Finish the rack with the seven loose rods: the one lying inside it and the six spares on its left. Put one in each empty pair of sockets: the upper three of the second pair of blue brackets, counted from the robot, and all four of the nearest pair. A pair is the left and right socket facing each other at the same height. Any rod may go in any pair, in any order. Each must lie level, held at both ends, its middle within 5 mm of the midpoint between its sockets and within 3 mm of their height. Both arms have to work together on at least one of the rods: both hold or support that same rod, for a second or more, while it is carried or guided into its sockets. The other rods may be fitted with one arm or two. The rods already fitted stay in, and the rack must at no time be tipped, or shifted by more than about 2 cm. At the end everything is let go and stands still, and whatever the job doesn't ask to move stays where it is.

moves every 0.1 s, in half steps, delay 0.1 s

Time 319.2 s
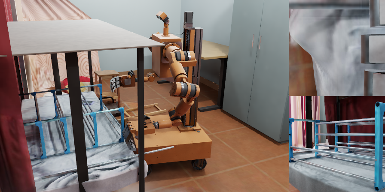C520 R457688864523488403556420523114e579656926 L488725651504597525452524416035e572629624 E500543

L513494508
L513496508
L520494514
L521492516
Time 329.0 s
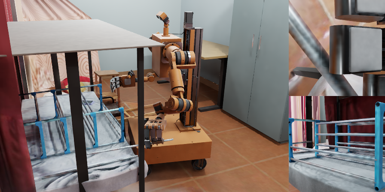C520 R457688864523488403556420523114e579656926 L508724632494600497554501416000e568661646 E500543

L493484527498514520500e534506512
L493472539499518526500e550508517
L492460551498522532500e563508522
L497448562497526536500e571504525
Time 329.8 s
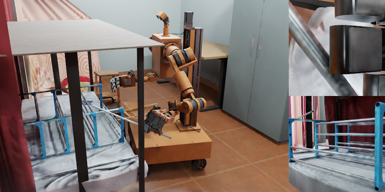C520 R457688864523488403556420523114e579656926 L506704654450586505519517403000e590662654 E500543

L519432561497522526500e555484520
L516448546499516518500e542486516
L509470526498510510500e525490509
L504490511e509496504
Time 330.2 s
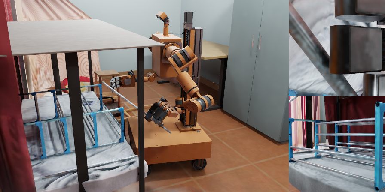C520 R457688864523488403556420523114e579656926 L510692665437577513501517402000e601659658 E500543

hold
hold
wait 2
L482502519498508500500e492506501
L437506568488530500500e468520498
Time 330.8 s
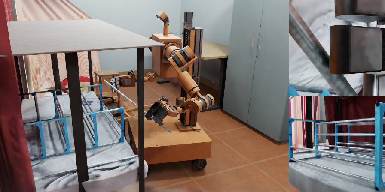C520 R457688864523488403556420523114e579656926 L509691667437576514499517401000e601659658 E500543

L391512628476552500500e437532499
L376514670465564502500e417540499
L388514682459568502500e411534497
L419514658461558503500e422524495
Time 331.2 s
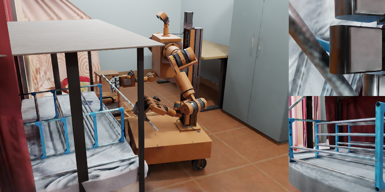C520 R457688863523488403556420523114e579656926 L488694695444580521461497408000e590665658 E500543

L456512602473536503500e447514498
L485504538489514502500e480506500
L495500505
hold
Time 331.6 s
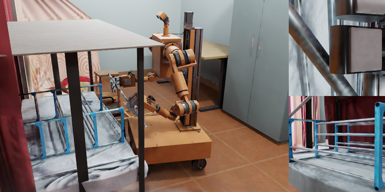C520 R458688864523488403556420523114e579656926 L480696714449583521441483421000e579668657 E500543

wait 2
L490502498498500498500e492498497
L467508494492500490500e473492481
L439516491485504481500e450484460
L425518490478508474500e433470445
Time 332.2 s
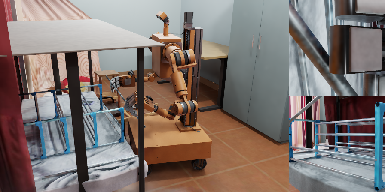C520 R457688864523488403556420523114e579656926 L475698713453587517440483422000e575666654 E500543

L424518492473512471500e424458437
L436516496471516470500e425446435
L455512500471520470500e434440441
L473506505475520473500e449440448
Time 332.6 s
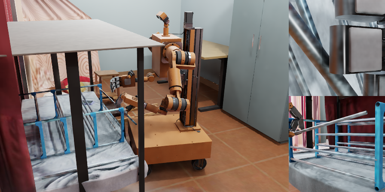C520 R457688864523488403556420523114e579656926 L460702711474597501429482432000e561658642 E500543

L487502504479516480500e462452462
L495500503488510490500e480470478
L498500500496504497500e493488493
hold
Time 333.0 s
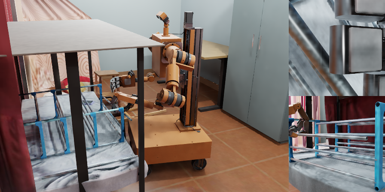C520 R457688864523488403556420523114e579656926 L458702712485598491421483442000e553649635 E500543

hold
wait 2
L494500501
L488500500502502500500
L488500500
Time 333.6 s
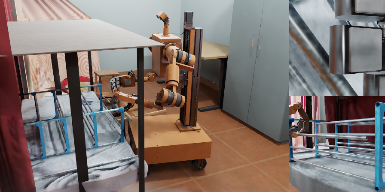C520 R457688864523488403556420523114e579656926 L457702712486599491420483442000e553649635 E500543

L490502500
L489502502502502500500
L490500500e482492497
L492500499e480492496
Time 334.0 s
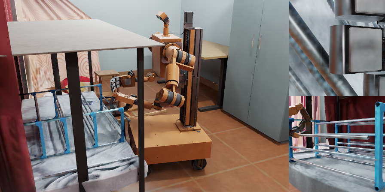C520 R457688864523488403556420523114e579656926 L455703712485599492419484443000e552648635 E500543

L492500501502502502500
L494502501
L494500501
L495500503
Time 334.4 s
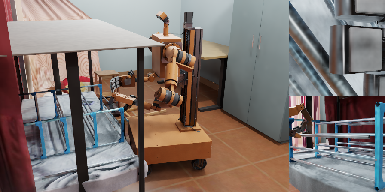C520 R457688864523488403556420523114e579656926 L453703712485599493419483444000e549648634 E500543

L497500504
L497500504e486494499
L497500504e484494499
L495498503
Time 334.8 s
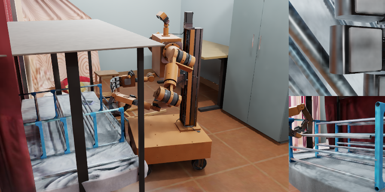C520 R457688864523488403556420523114e579656926 L453703713484599493419483444000e548648635 E500543

L497500506
L497500506
L497500504500502500500
L497500504
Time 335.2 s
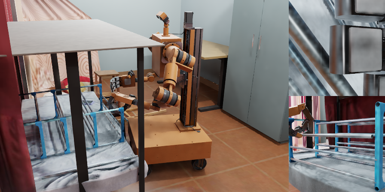C520 R457688864523488403556420523114e579656926 L452703714484599493419483444000e547648635 E500543

L497500504
L497500504
Le486494499
Le486494497
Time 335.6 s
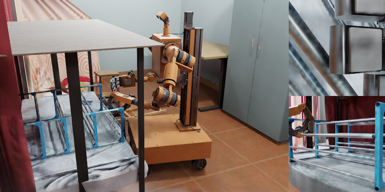C520 R457688864523488403556420523114e579656926 L452703714484599493419483444000e546648635 E500543

hold
hold
hold
hold
